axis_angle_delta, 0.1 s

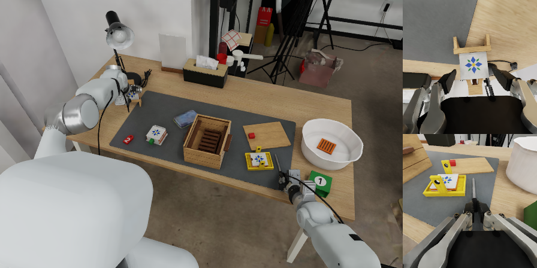R 606 -335 16, 80 28 -54, 33 -95 0, 12. L 847 445 72, 65 21 -73, -31 95 -1, 79. Camera -74 -188 968, 63 18 -75, 28 -96 0

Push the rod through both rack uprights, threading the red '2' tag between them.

right position: 0.0 0.0 0.0; gripper: 0.0
left position: -0.1 0.0 -0.1; rotation: -0.83 0.54 -0.10 0.1; gripper: 8.0
